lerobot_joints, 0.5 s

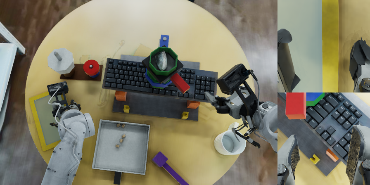R joints -20 -18 26 -119 -9 -1 40, 463 -158 313, 56 59 -58, 73 -68 0, 49. L joints 87 -87 -84 -97 107 35 -63, 409 362 33, 44 52 -73, 50 -82 -28, 52. Camera 221 22 918, 31 5 -95, 16 -99 0
{"right_j1.pos": -20.4, "right_j2.pos": -17.7, "right_j3.pos": 25.5, "right_j4.pos": -119.4, "right_j5.pos": -9.0, "right_j6.pos": -1.2, "right_j7.pos": 39.7, "right_grip.pos": 41, "left_j1.pos": 86.7, "left_j2.pos": -87.5, "left_j3.pos": -84.0, "left_j4.pos": -96.7, "left_j5.pos": 106.7, "left_j6.pos": 35.0, "left_j7.pos": -63.3, "left_grip.pos": 43}

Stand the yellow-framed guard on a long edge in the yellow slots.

{"right_j1.pos": -20.4, "right_j2.pos": -17.8, "right_j3.pos": 25.6, "right_j4.pos": -119.5, "right_j5.pos": -9.0, "right_j6.pos": -1.3, "right_j7.pos": 39.6, "right_grip.pos": 42, "left_j1.pos": 86.5, "left_j2.pos": -87.9, "left_j3.pos": -84.2, "left_j4.pos": -94.4, "left_j5.pos": 105.6, "left_j6.pos": 35.2, "left_j7.pos": -60.8, "left_grip.pos": 42}
